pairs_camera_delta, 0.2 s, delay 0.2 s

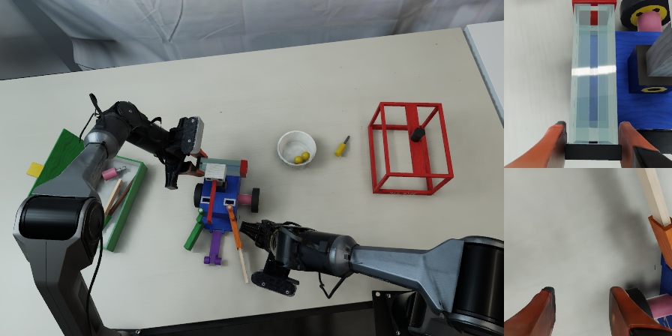R 51 148 795, -7 12 99, -94 -34 -2, 30. L -118 -7 869, 60 37 72, -11 92 -38, 31. Camera 867, -4 -39 -92

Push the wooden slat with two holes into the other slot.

R: position x=-48 y=+67 z=-20 rotation rx=+16.2 ry=-0.9 rz=-24.4 grip=+1 | L: position x=+0 y=+0 z=+0 grip=-31
